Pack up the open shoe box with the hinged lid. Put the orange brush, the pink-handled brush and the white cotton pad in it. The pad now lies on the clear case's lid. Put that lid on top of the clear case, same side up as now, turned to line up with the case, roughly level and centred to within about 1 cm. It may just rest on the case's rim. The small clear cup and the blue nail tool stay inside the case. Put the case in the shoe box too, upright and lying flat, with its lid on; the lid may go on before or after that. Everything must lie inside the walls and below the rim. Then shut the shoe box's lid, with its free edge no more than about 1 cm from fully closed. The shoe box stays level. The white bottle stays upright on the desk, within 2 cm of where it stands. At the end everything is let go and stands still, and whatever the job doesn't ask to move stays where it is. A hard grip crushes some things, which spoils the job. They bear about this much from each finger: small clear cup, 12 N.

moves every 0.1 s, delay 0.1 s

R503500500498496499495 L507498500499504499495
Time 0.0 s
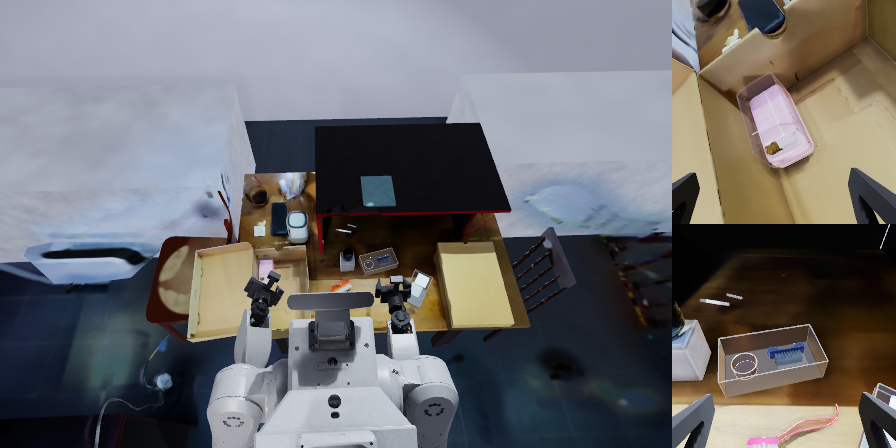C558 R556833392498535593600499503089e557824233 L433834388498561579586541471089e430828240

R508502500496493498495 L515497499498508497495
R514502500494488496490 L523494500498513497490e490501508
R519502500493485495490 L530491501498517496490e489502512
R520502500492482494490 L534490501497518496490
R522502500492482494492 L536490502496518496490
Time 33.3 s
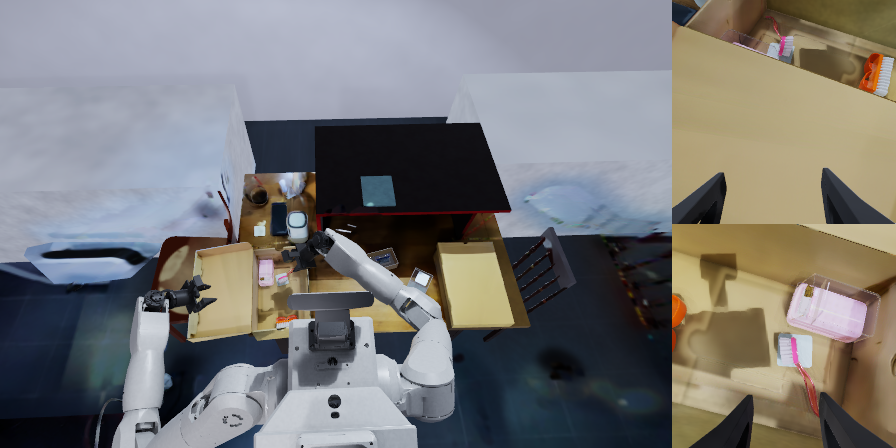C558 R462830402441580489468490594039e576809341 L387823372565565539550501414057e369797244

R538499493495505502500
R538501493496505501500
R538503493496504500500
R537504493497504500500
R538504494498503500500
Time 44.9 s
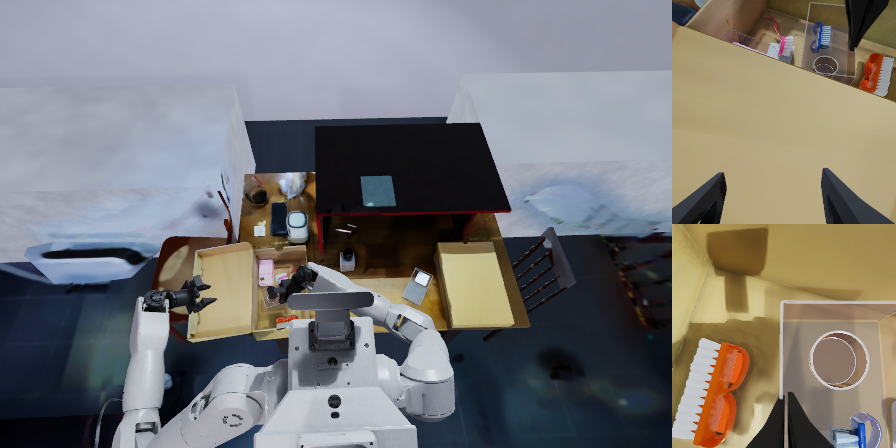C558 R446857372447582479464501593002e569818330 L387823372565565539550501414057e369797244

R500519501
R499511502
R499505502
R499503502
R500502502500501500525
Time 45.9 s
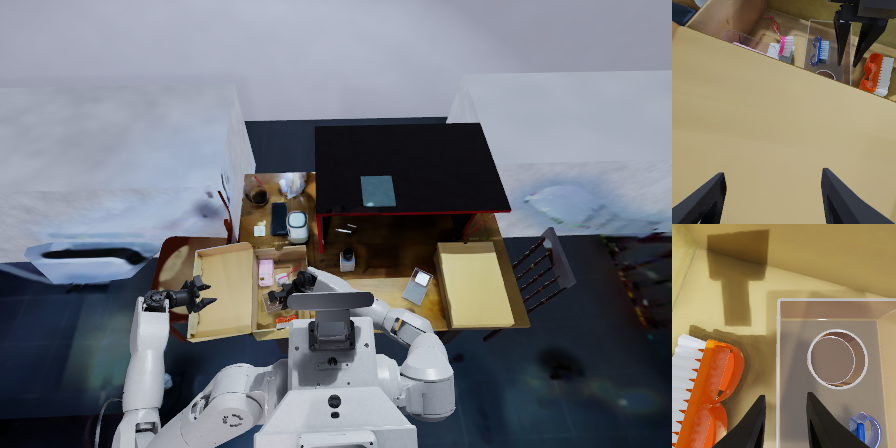C558 R446862373447582480464500593025e568819328 L387823372565565539550501414057e369797244

hold
R501489500
R501479500
R502464500499500502500
R504454503499500504500
R506459505499500503500
R505468503499500502500
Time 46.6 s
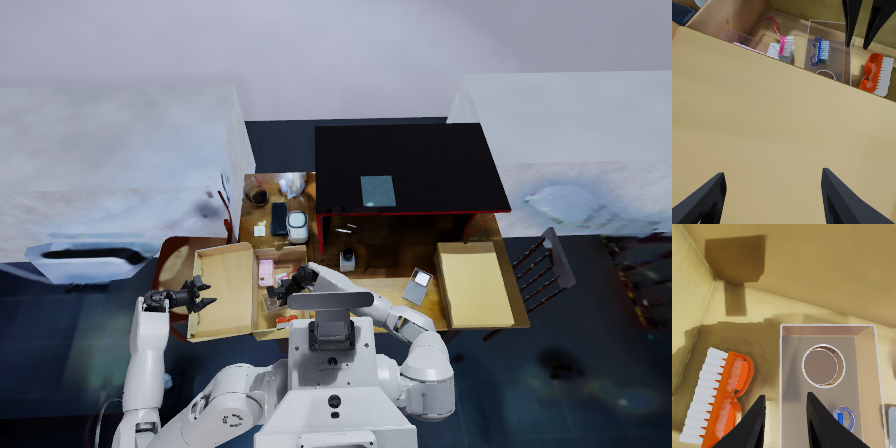C558 R446846373443580479464499593025e569818330 L387823372565565539550501414057e369797244

R503484501e501500500
R502495498e500502497
R500501496
R501502497
hold
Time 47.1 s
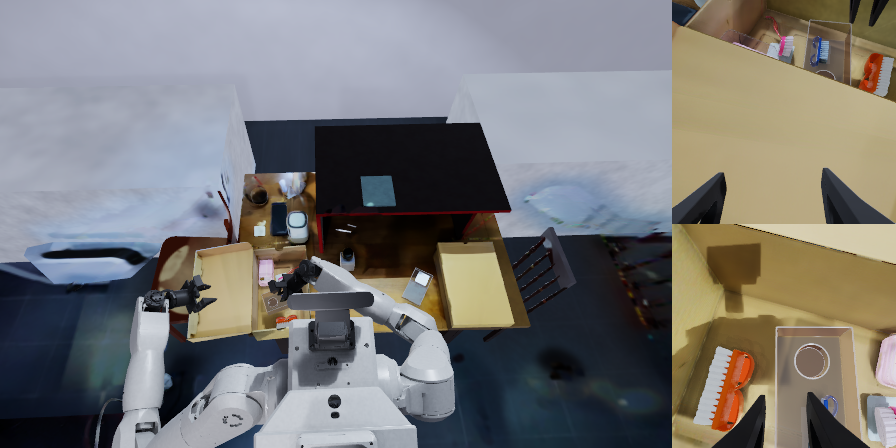C558 R447841374443579479465499594025e571817331 L387823372565565539550501414057e369797244

hold
R508491499499500502500
R515481500499500503500
R525476502499502505500
R532477505499504505500
R536482504498506506540
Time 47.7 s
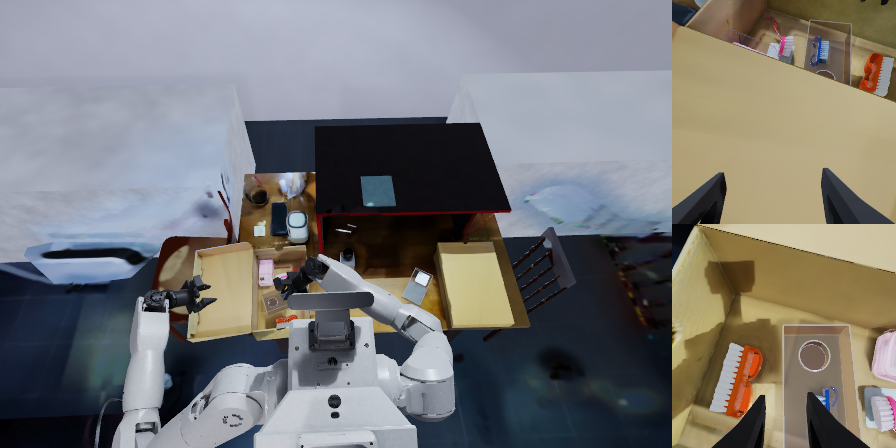C558 R454832375437575479467498594025e577817328 L387823372565565539550501414057e369797244

R537489501498506506540
R537496499498507506540
R538499499498509506532
R538502500499510506521
R539503501499511506509
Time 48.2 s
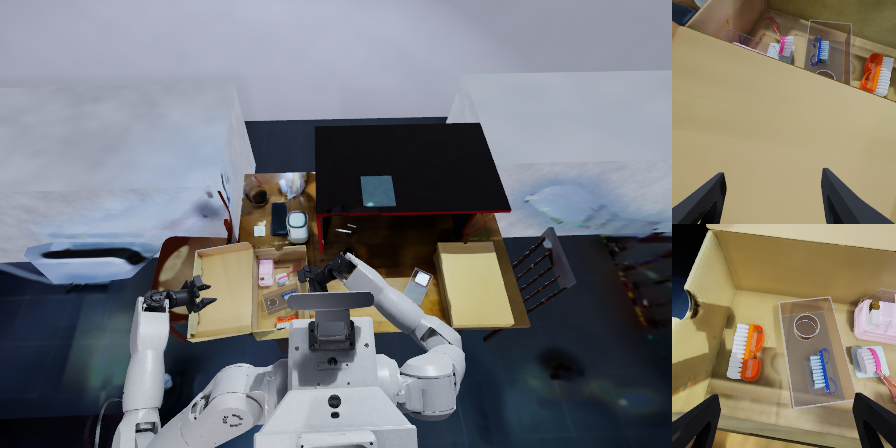C558 R472828378427567486481499598089e591818316 L387823372565565539550501414057e369797244

R538504501499512505500
R537505500499513504500
R536506500499514503500
R536506500499514502500
R537506500500516502500
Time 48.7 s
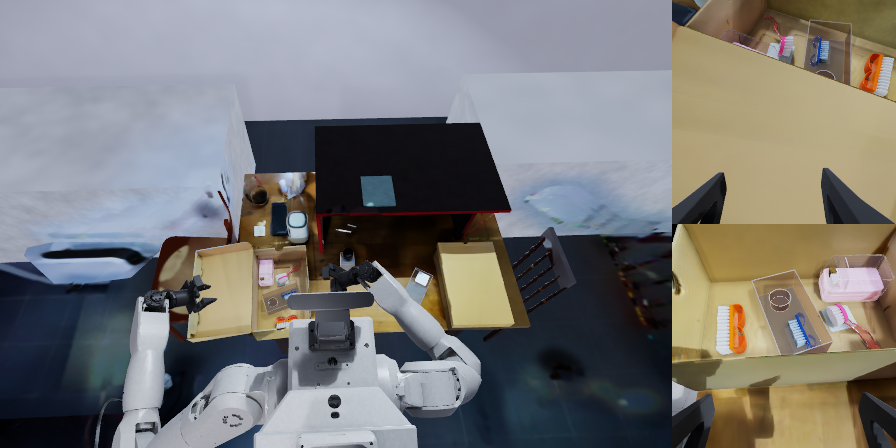C558 R490828381420560505504498600089e601819297 L387823372565565539550501414057e369797244

R537506501500517501500e507503454
R536508500499518501500e502503454
R535509500499518502500
R534508500500517502500
R534507501500517502500
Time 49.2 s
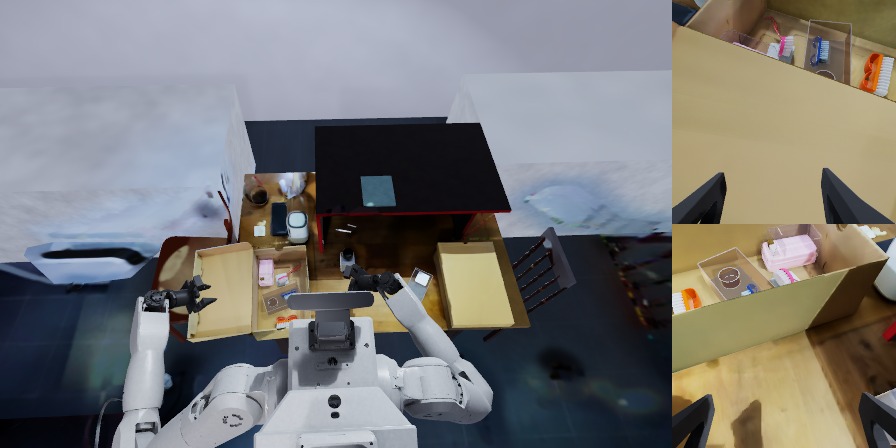C558 R509830385425558530535497594089e604820278 L387823372565565539550501414057e369797244

R534506501500518502500
R533506501499518502500
R533506500499518502500
R533506502500517502500
R534505503500518502500
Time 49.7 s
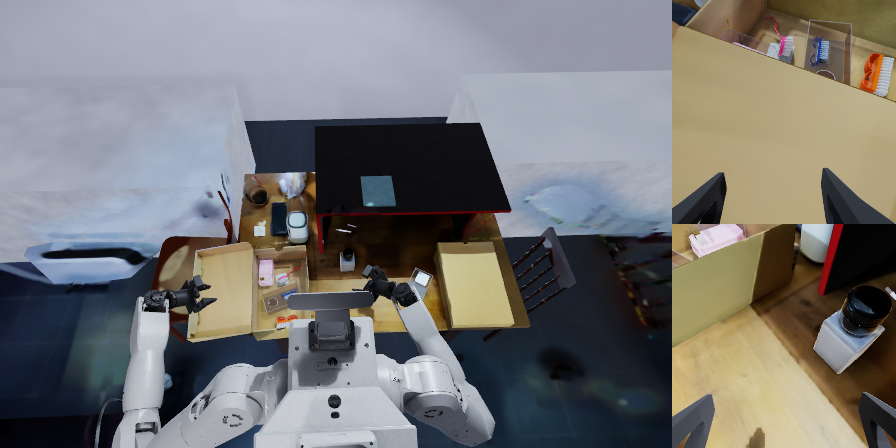C558 R528832389437556553563497578089e600821261 L387823372565565539550501414057e369797244

R534506503500518502500
R533505503501518502500
R533505503500518502500
R533506504500518502500
R533506505500519502500
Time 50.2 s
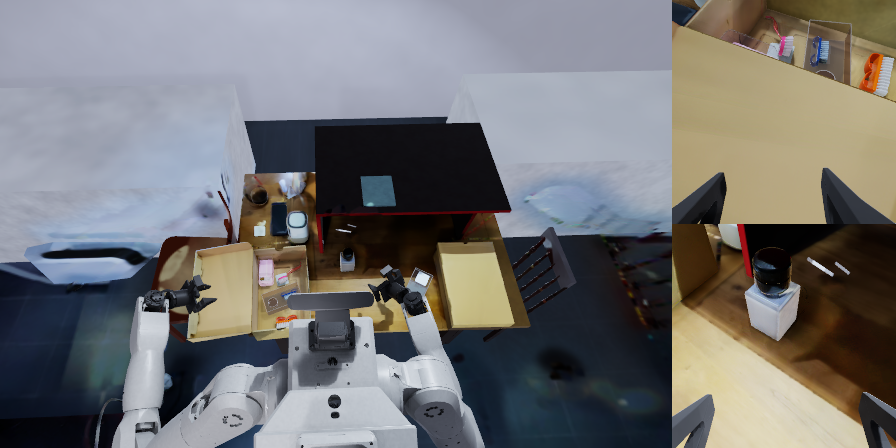C558 R546835393456554571584497554089e589823249 L387823372565565539550501414057e369797244

R533509505499520501500
R532511504498520500500e469507494
R529512505497520500500e470507499
R529514505496520499500
R528514506496520499500
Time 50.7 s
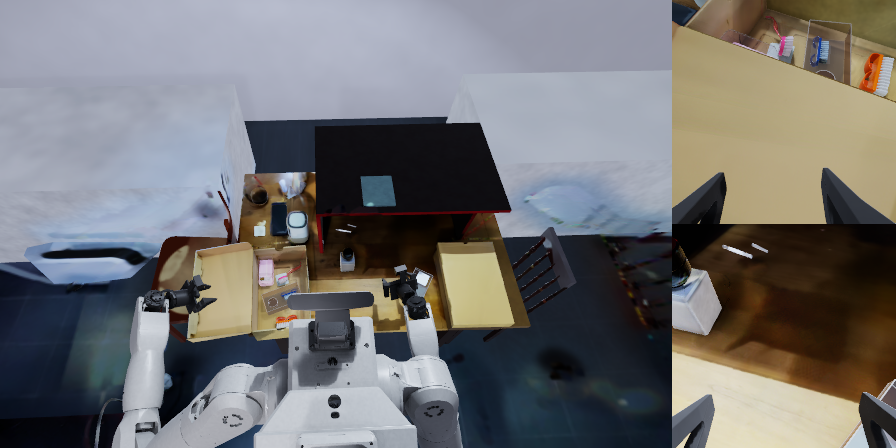C558 R563840396484558580598497521089e573826246 L387823372565565539550501414057e369797244

R526514507496519499500
R524514507496519498500
R525515507496520497500
R523516507495520498500
R521516507495519499500
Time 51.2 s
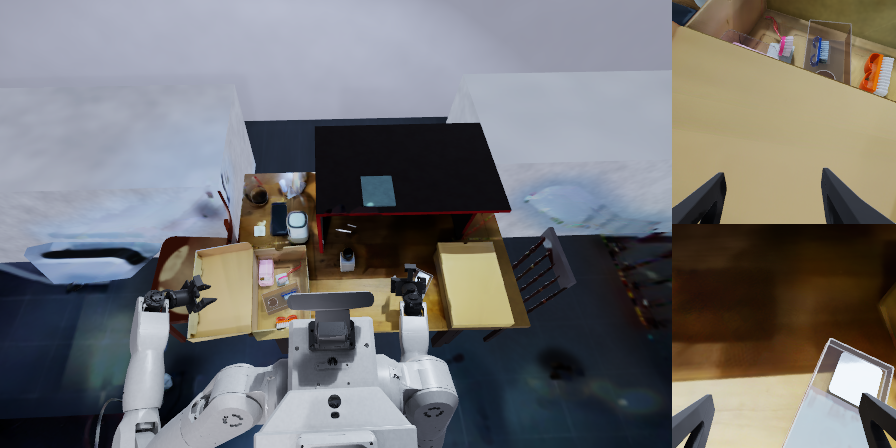C558 R577848398515564575599492488089e556830252 L387823372565565539550501414057e369797244

R522515508495519498500
R522515508495519498500e473504529
R510509506497512499500e491502517
R509508506498509499500
R515507504498510498500
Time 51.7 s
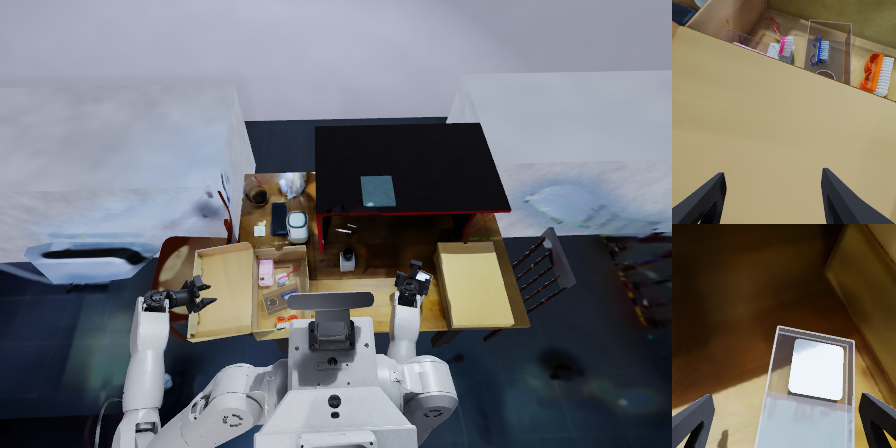C558 R586854401536568564592487463089e543832262 L387823372565565539550501414057e369797244

R514510504497511499500
R505505505499506500500e502501511
R503504504500503500500e514502503
R507505503499501499500
R513507499498503498500
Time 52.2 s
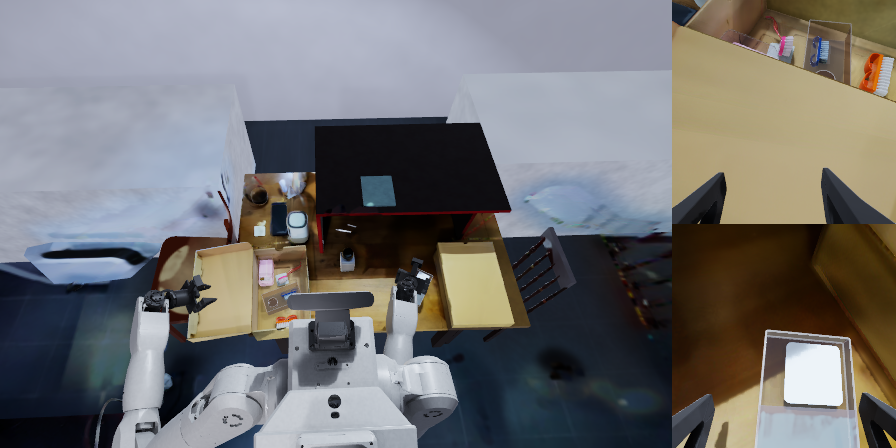C558 R590858403543570558587485454089e542833266 L387823372565565539550501414057e369797244

R507507501
R505505502500502499500e517501499
R505504502e521501498
R507504502
R509502499
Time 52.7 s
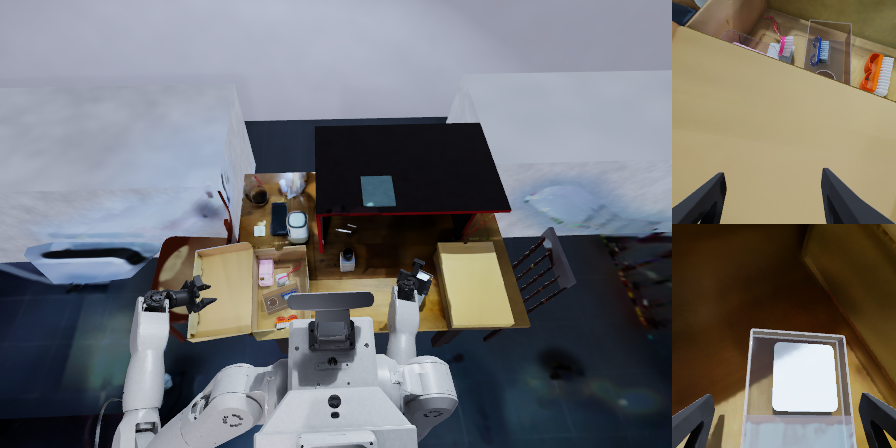C558 R592860404545569556586484452089e546833267 L387823372565565539550501414057e369797244

R503501499
hold
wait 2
R498507501
R496514502
R497517501
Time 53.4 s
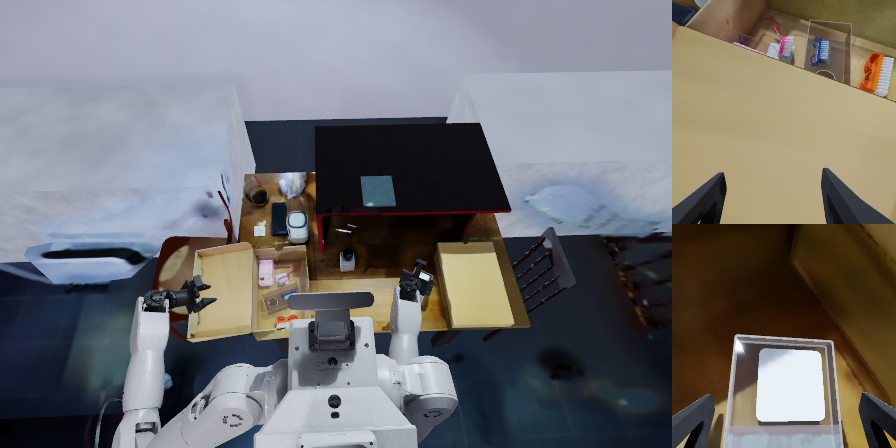C558 R593863404545569556586483451089e549833266 L387823372565565539550501414057e369797244

R500514500e516500497
R507507497e523500493
R514504493
R519502491
R511503494500501500500
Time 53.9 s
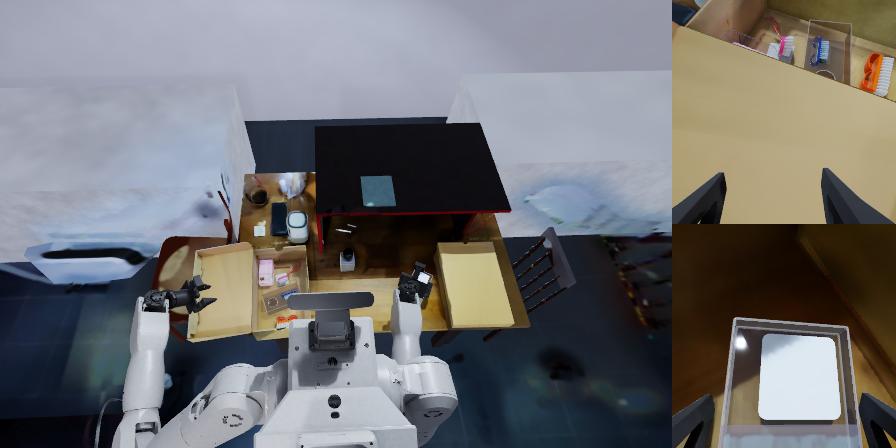C558 R596867402546569555585482451089e554833265 L387823372565565539550501414057e369797244

R503504498503500505500e513499494
R499506500505500509500e514498492
R501507499505499509500
R502506499505500508500
R502504499503500505495
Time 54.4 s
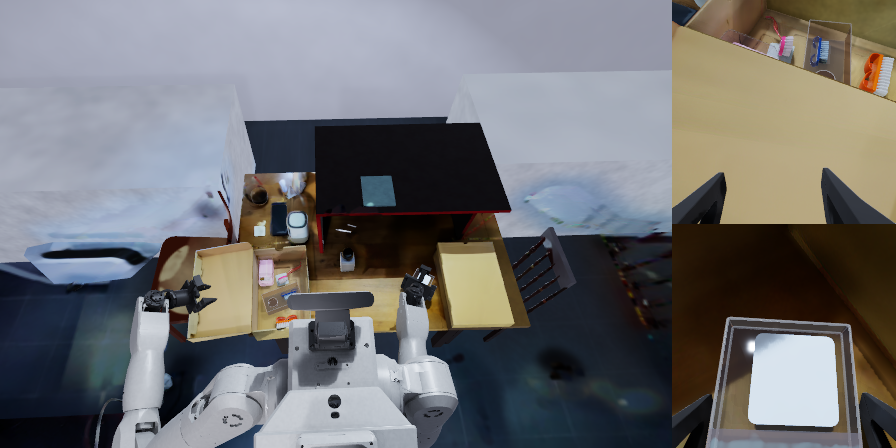C558 R596869402537570561587497450089e558832262 L387823372565565539550501414057e369797244

R500503499501500502495
R500501499500500500492
R500501499500500500492
R500502499500500500492
R500502499500500500495
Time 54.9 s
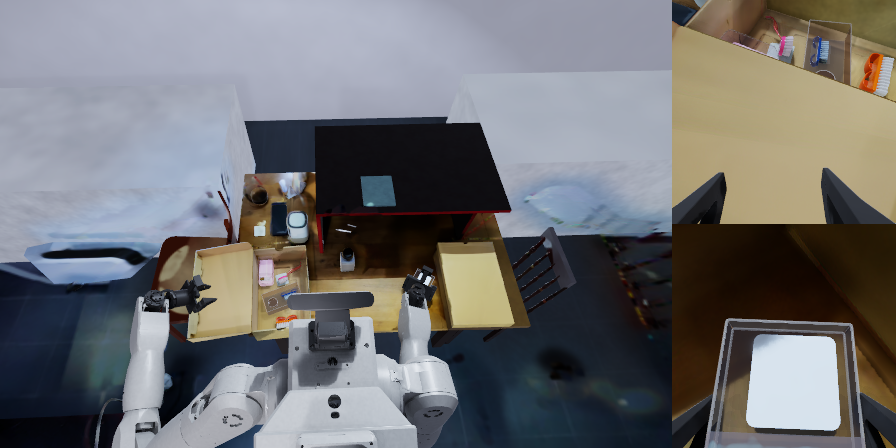C558 R596869402536570562587499450083e558832261 L387823372565565539550501414057e369797244

R500501499500500500495
R499494499499500500506
R498487499
R493476498e505499496
R489467497e504499494
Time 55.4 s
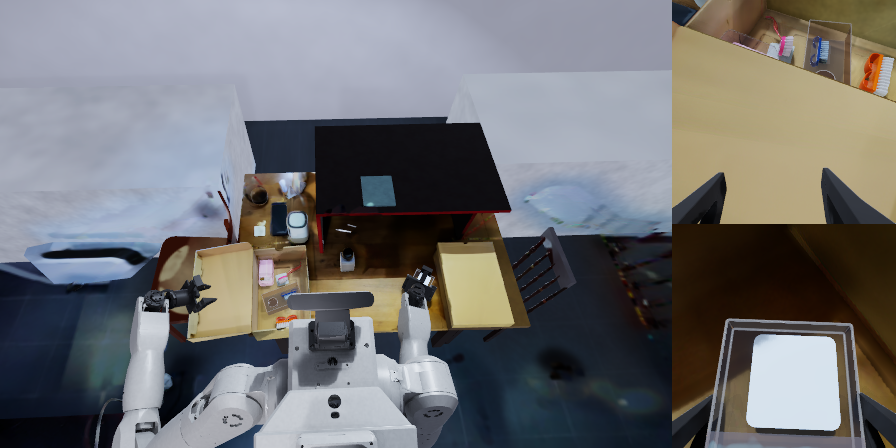C558 R595866401536571560586499450083e558832261 L387823372565565539550501414057e369797244

R488468497
R490473498
R493485500
R496494501e504499498
R499498501e507499498
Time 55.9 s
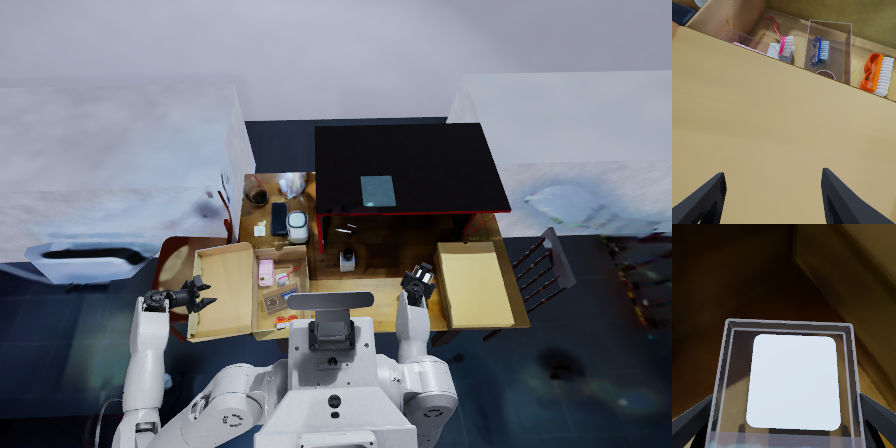C558 R591857399535571561587499450083e558832259 L387823372565565539550501414057e369797244

R501497501
R502497501
R501497501
R501498501
hold
R496495499501496500500 L490502499501497499495
R492492497502492500500 L479503498502495497495
R486488494502486499500 L469505496503493495490
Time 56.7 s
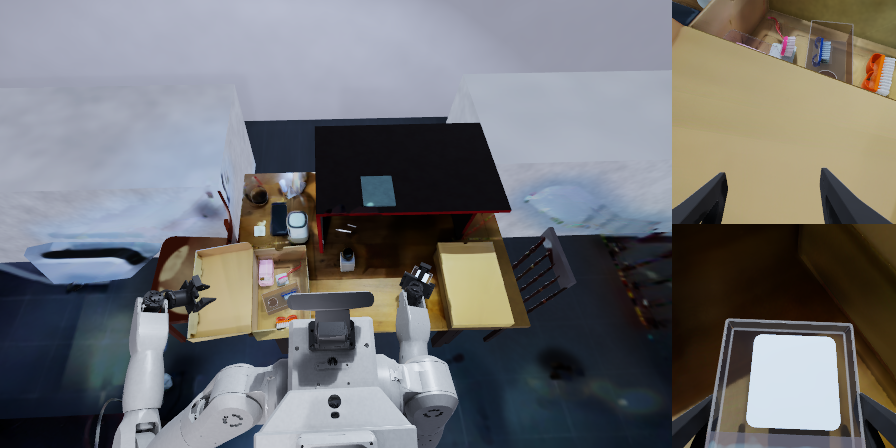C558 R590855399533570563589500455083e564831257 L383822372565563542553502415052e370798243

R481487492502482499500e555486475 L466507495503492495490
R479485492502480499500e565481477 L466507495503492495490
R478483492502478499500e570477480 L466507495503492494490
R473481493503476499500e570474484 L466509496503493494490
R470481493503475499500e570470489 L466511497504493494490
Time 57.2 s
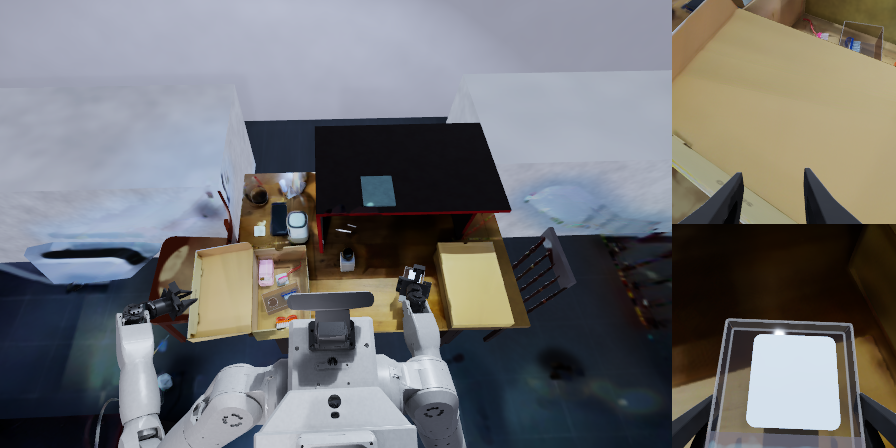C558 R580849396514568572598500481083e585824250 L366826369564554555564502423031e374801241

R466483493502474499500e569468495 L470516498504495494490
R465483494502473499500e568466502 L473519500505496493490
R462484495502472499500e566466509 L478525503504499493490
R460484496502472499500e563466516 L485530504504501493490
R458486498501472500500e557467523 L494532506504504494492
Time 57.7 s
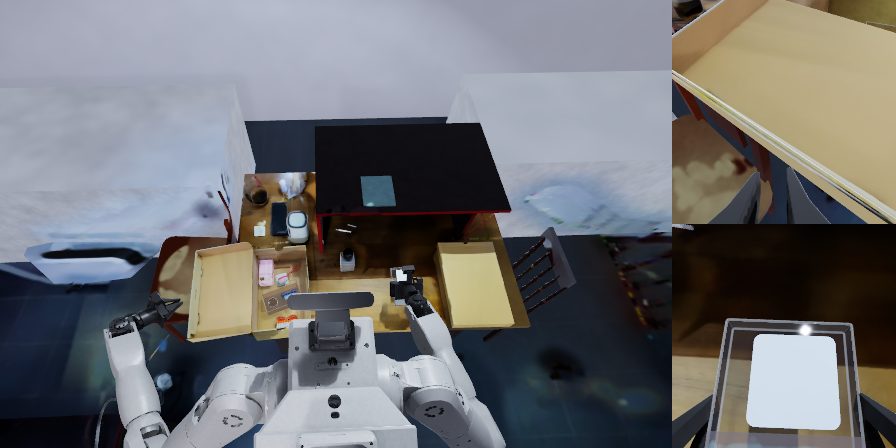C558 R566843394488565575599500516083e609813252 L354837368567543561567500426011e377805246

R457487500501472500500e552469530 L498531508504505495494
R457486503501473500500e545473536 L503531509504507495495
R460486505502475500500e537477539 L506530509504507496500
R464486506502477500500 L506527510503506497500e494499525
R468487508503480499500 L506523509503506497500e491496522
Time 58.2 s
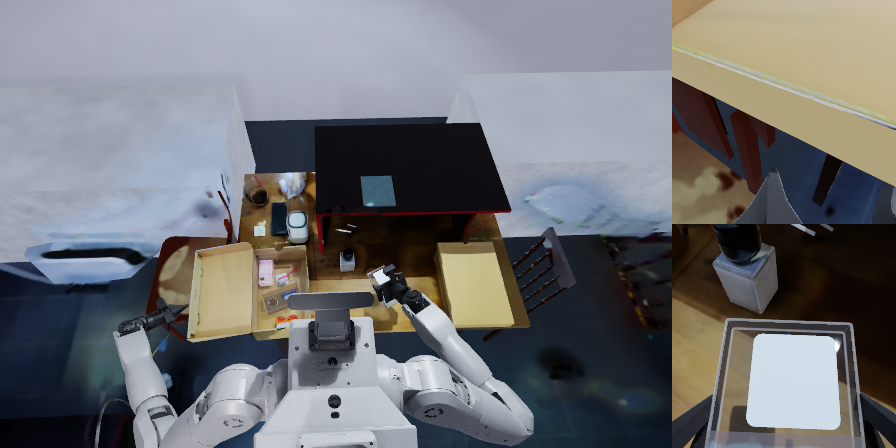C558 R545839392456564563583502556083e626803266 L357854372577532555558500419000e378809256

R468489508502481499500 L500512505501504499500
R466489507502480501500 L493499503
R467487508502480501500 L496494503
R469487509502481500500 L499497502e489490498
R467487509502480500500 L499498501e487488497
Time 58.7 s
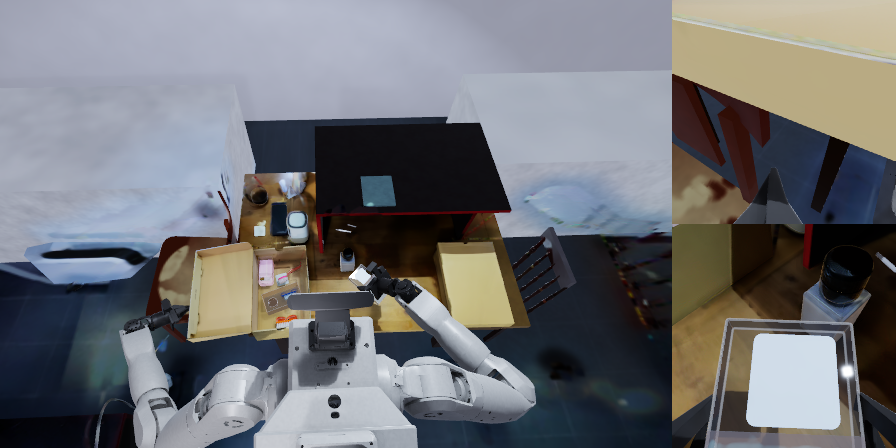C558 R527836392437563545559502581083e630800283 L358857373579530553556500417000e376808261

R464487509502479501500e497498543 L497498500
R463488508502480501500e493501544 L496499499
R461487508503479500500e488503545
R458486507502479500500e484505545 L503502500e490491497
R456486506502480500500e480507545 Le489489497
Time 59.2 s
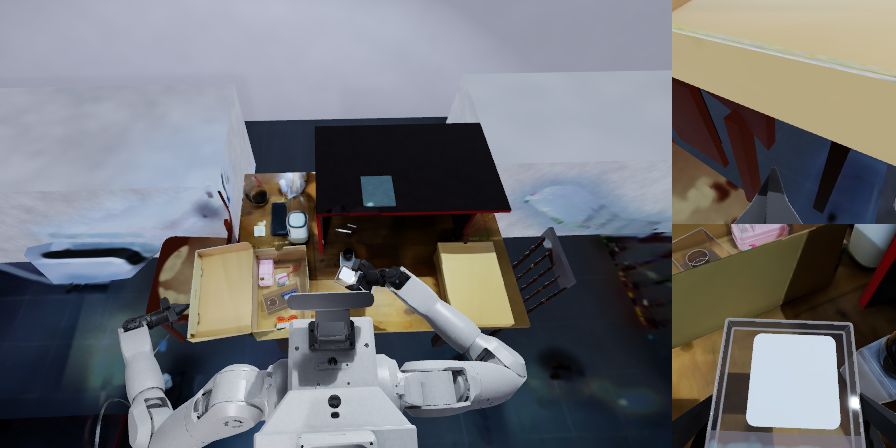C558 R512834392426563523531502595083e626800300 L358857373579531553555500417000e373805260

R456487505502481500500e477507543 L497498499
R457487504502482500500 L496496501
R458488504502485500500
R461489503502487500500 L503502500
R461491500501487499500 Le492492499
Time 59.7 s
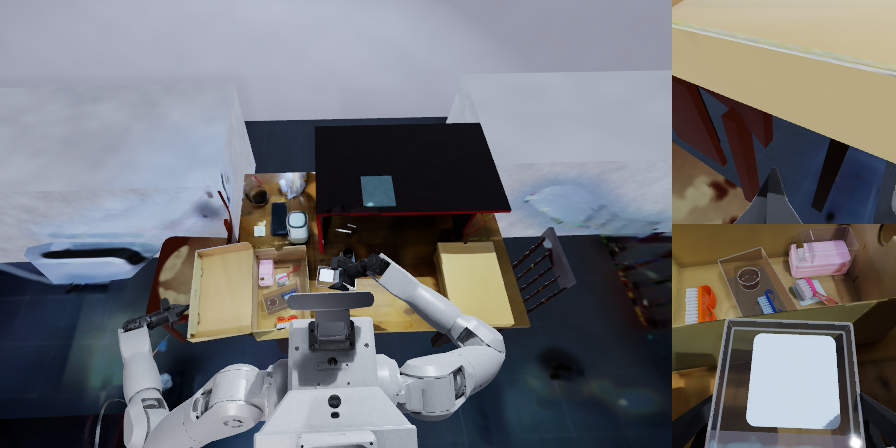C558 R492830391423564503503500600083e615803317 L357857372579532552555500416000e371803259

R461492498501487499500 Le491491499
R460492499501489499500 L497499499
R460492498501490498500
R460494496501490497500 L502502500
R460494494501491498500 L502502500
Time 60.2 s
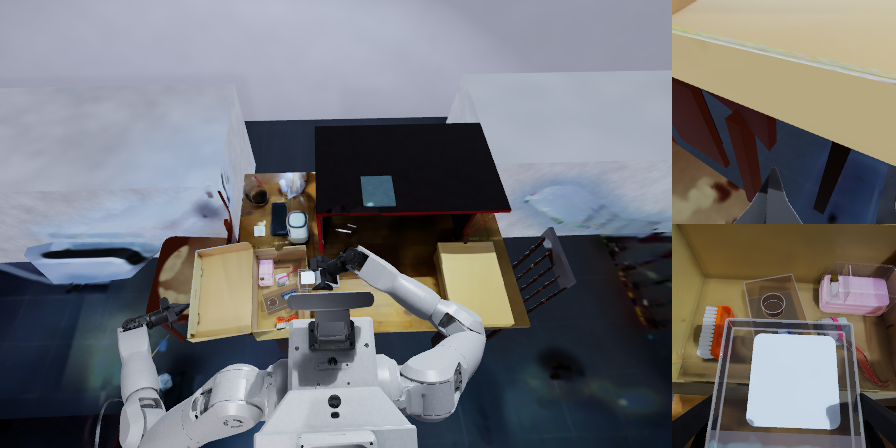C558 R474829388426567488483499599083e602804331 L357856373579531553555501417000e369801259

R460494495501492498500e467504523
R461496493501492497500 Le493493499
R459496492501492497500 Le493492499
R459495492501492497500
R460495494501493497500
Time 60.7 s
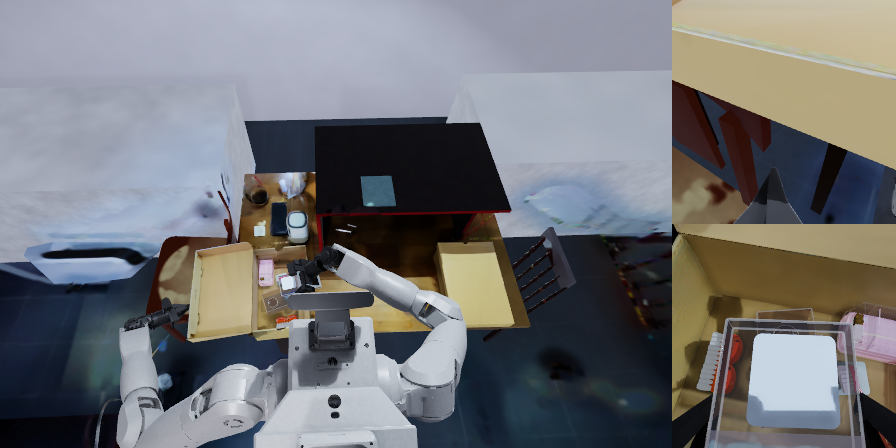C558 R456829383432571480470498595083e587804341 L357856373579531552555501417000e368800259

R461496494501493497500
R465506493501494496500
R470515494502495495500
R484526497501499495500
R494531500501501495500 Le495494499
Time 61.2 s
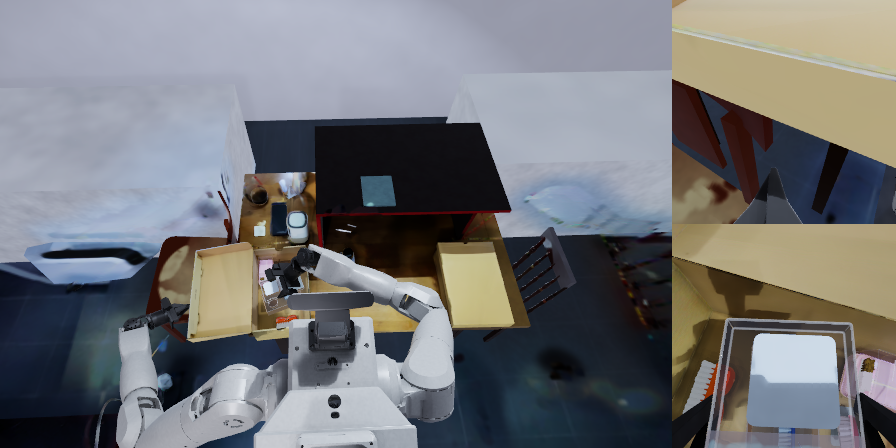C558 R441834380439576477462498592083e574804348 L357856373579531552555501416000e367800259

R501523501500502497500 Le494494499
R503521502500502497500
R502520499500502498500
R502520500501502498500
R503517500
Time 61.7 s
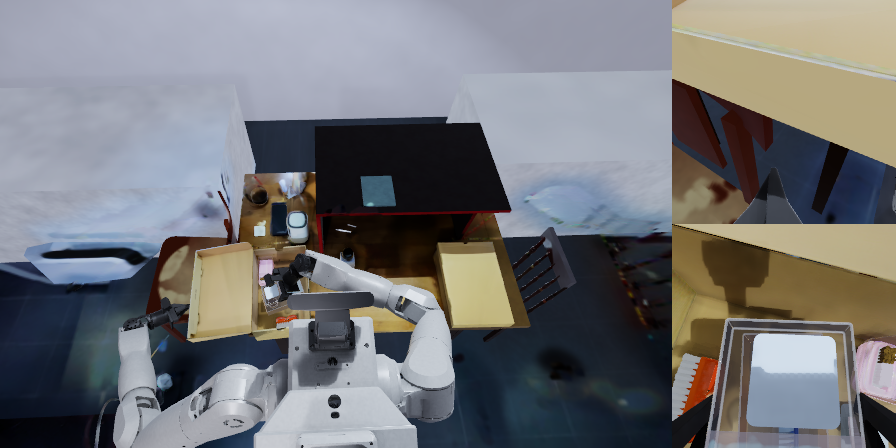C558 R442845382442579481466498594083e572806346 L357856373579531552555501416000e366798259

R502514498500501498500
R501511500
R501509500
R501509500500501499500
R501509499
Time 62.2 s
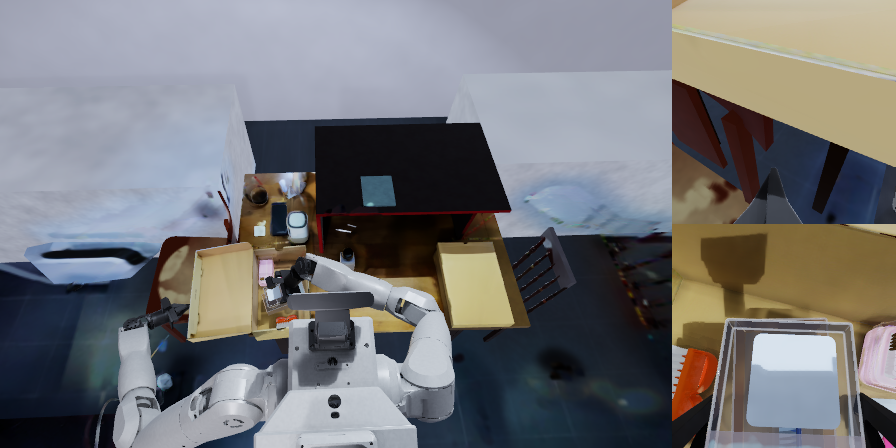C558 R443850382444581482467498594083e572807345 L357856373579531552555501416000e366798259

R501509499
R500508499500501499500 Le496495500
R500505500 Le496495500
R499502499
R499500499
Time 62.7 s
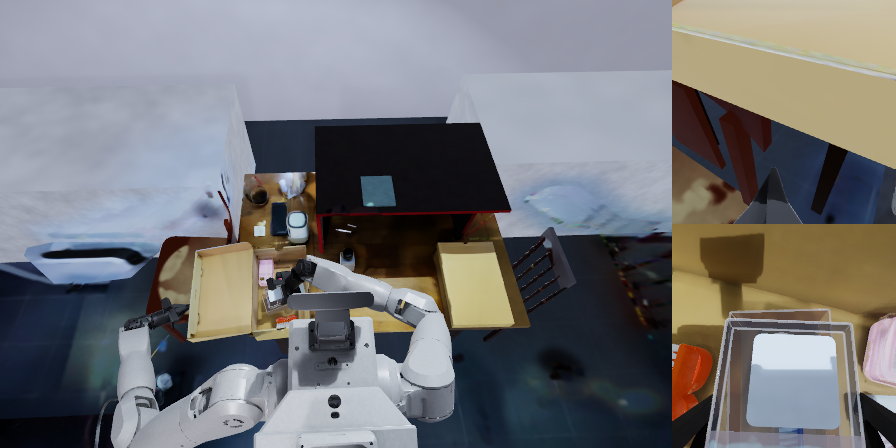C558 R444853382444581483468498595083e572808344 L357856373579531553555501417000e365797259

R498500499
R498500499
hold
hold
hold
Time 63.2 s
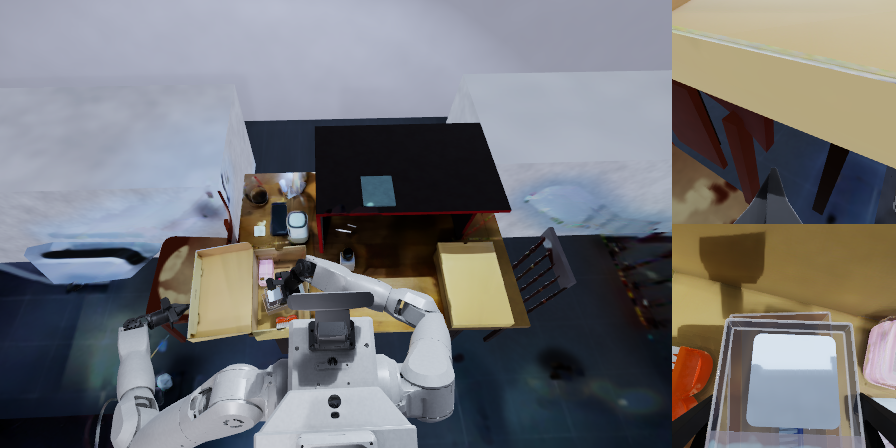C558 R443853382444581482468498595083e572808343 L357856373579531552555501417000e365797259

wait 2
R499503499499500503500
R496504499498500506500
R495508498497501508500
R494508498497501509500
R494507498497501508500
R495506497498500507500
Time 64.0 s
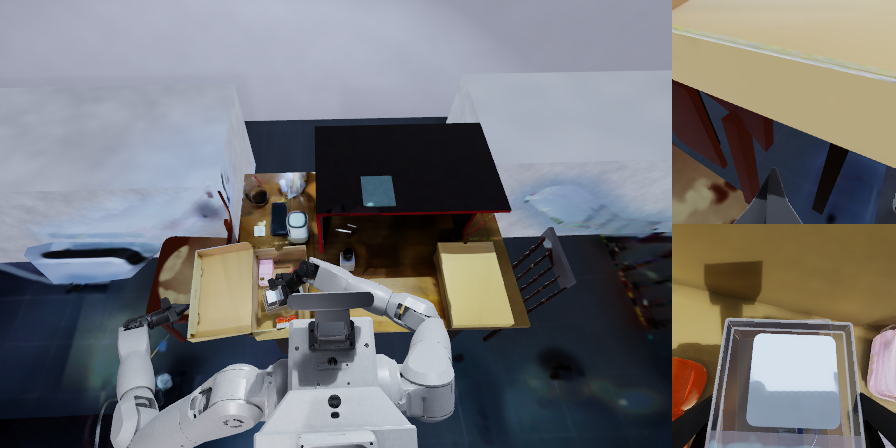C558 R441856381435573480469498595083e571811339 L357856373579531552555501416000e365797259

R496506498499500504500
R498506500
R498503501
hold
R500500501500500500514
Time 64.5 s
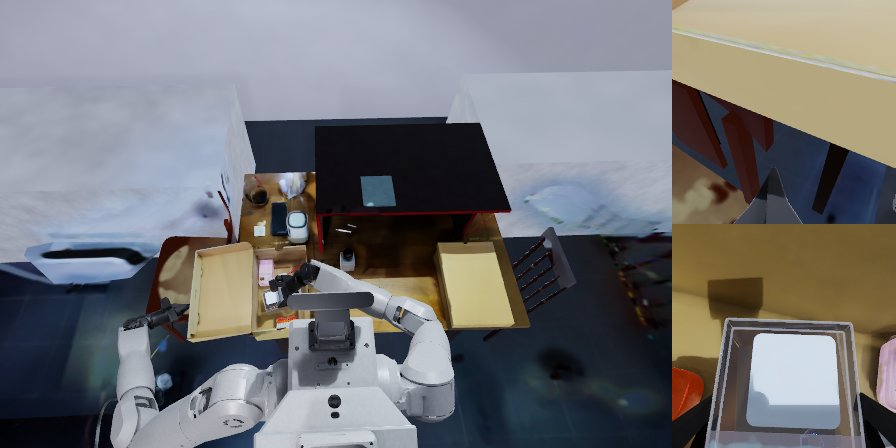C558 R440858380432571479469499595083e571813337 L357856373579531552555501416000e365797259

R500500501500501500508
R500500501500500500506
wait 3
R500494499
R500488499
R502479500499500502500
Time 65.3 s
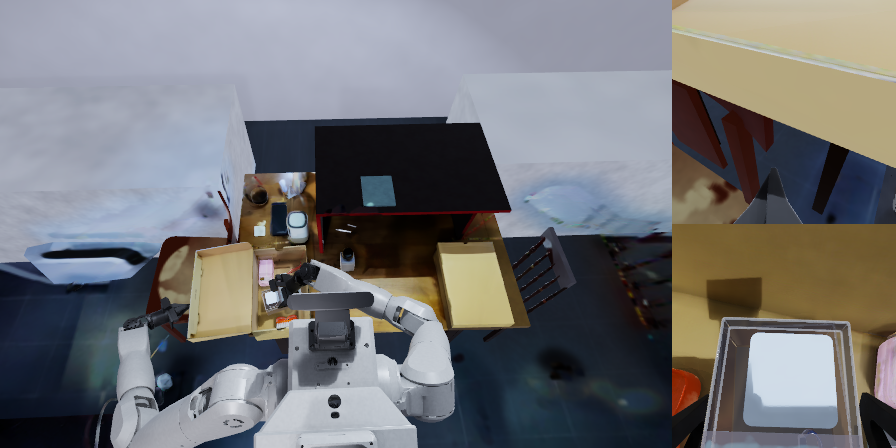C558 R440857380432571479469498595089e571813338 L357856373579531552555501416000e365797259

R503472502
R506472504500500502500
R506476503500500502500
R504486501
R503496500
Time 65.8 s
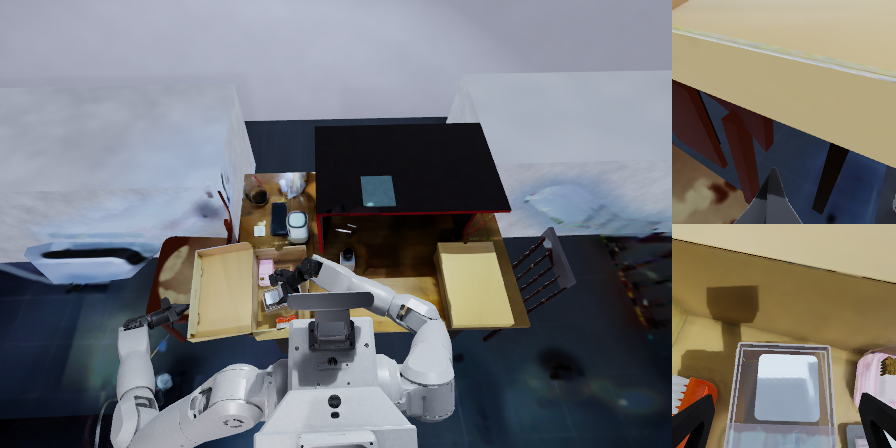C558 R441845381429567479469497595089e573811339 L357856373579531552555501416000e365797259

hold
hold
hold
hold
hold
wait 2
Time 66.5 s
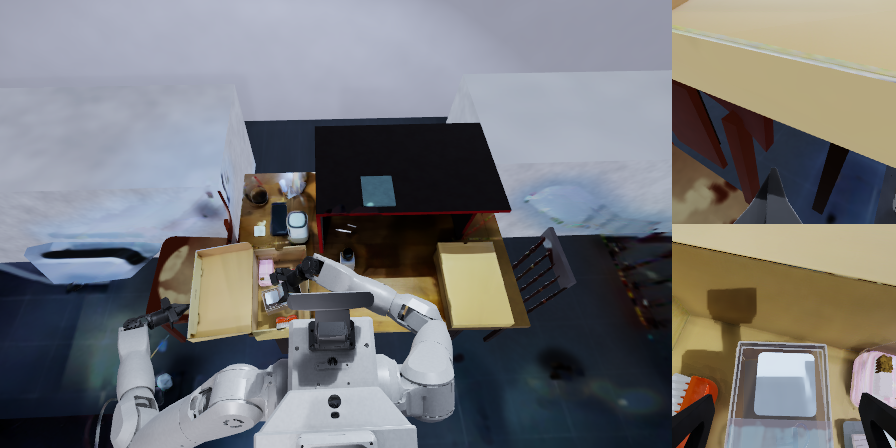C558 R441845381429567479469498595089e575810339 L357856373579531552555501416000e365797260

hold
R506489500499497501500 L508502503501503499500
R513479500499494502500 L515504506501505498500
R522474503500493502500 L520505510501506498500
R527473507501495501500 L520502513502506498500
R521481507 L515501509502505498500
R524486504501500499500 L514503508501505498500
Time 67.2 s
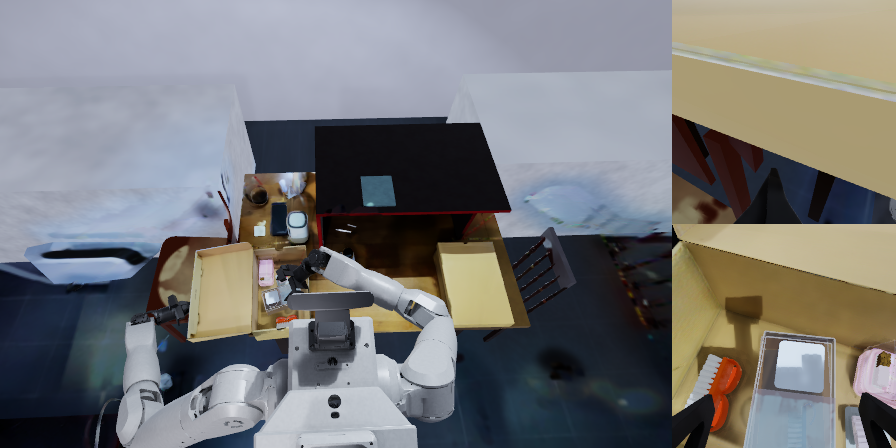C558 R451835382431566471461499592089e582806342 L365858377584528546547501412000e366799264

R529487503500501498500 L516504508501505498500e501502515
R535490500501503496500 L510496505501503498500e495495507
R540498504502507493500 L501482504
R541501506502509493500 L492472503
R540502505502509493500 L493472501
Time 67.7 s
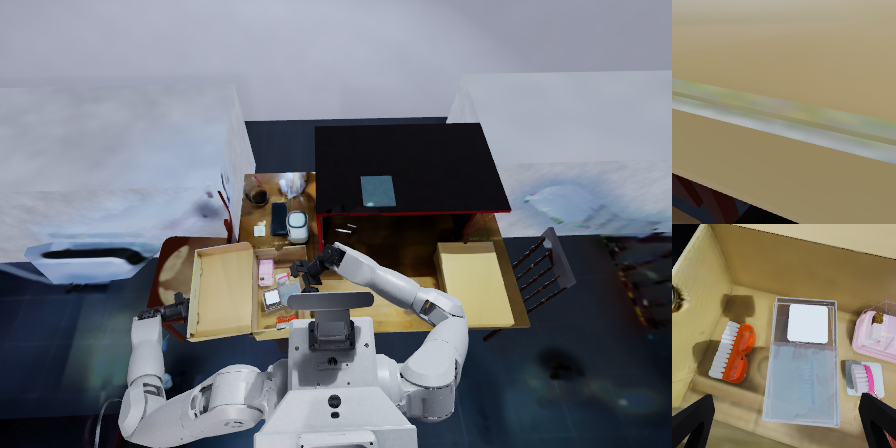C558 R466831383434571477467500594089e594802340 L368855378587526542543501410000e365798266

R539504502502509493500 L498471499
R539504502502509493500 L499468498
R539502501502508494500 L500464498500501499500e483478489
R539501501502507496500e527495479 L501462498500502499500e483477490
R526501501501505498500e516498485 L500476498
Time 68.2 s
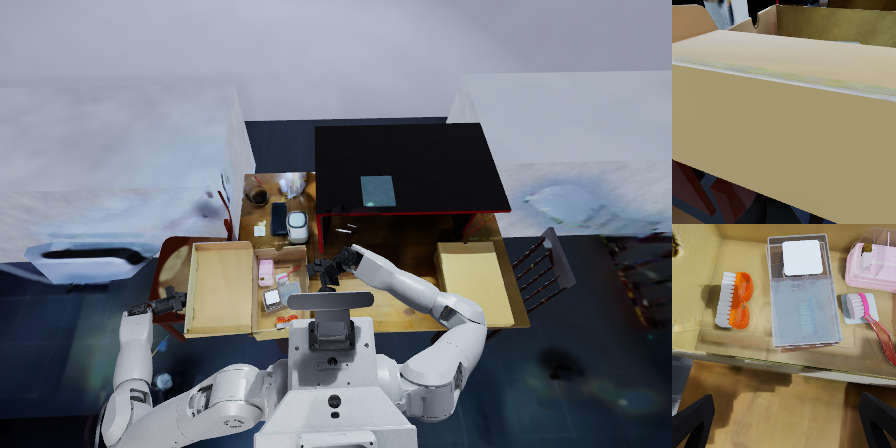C558 R484831385439578488481500598089e608798334 L367839378587525542543501410000e359790261

R524502498500504498500 L502476499501501499500
R527501496500504498500 L505471498
R522499497 L506477497
R527500500501503500500 L508477497499501499500
R529499499 L510471498499501498500
